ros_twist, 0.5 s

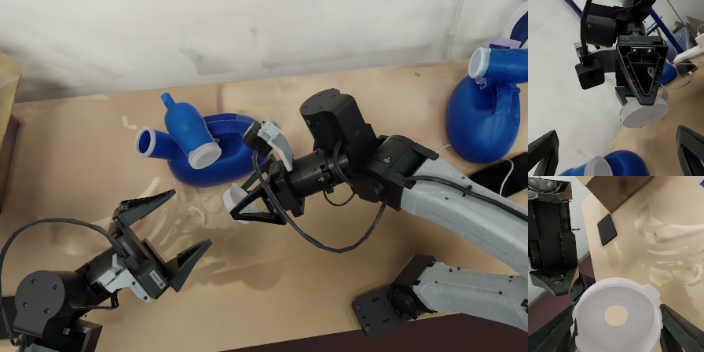R 218 -66 224, 12 89 -45, 68 -40 -61, 62. L 206 25 253, 22 -96 15, -75 -26 -61, 88. Camera 3 1 803, 38 -17 -91, -36 -93 3

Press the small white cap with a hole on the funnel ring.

right_twist: {linear: {x: -0.007, y: 0.042, z: 0.037}, angular: {x: 0.19, y: 0.02, z: -0.03}}
right_gripper: {position: 0.021}
left_twist: {linear: {x: 0.000, y: 0.000, z: 0.000}, angular: {x: 0.00, y: 0.00, z: 0.00}}
left_gripper: {position: 0.089}
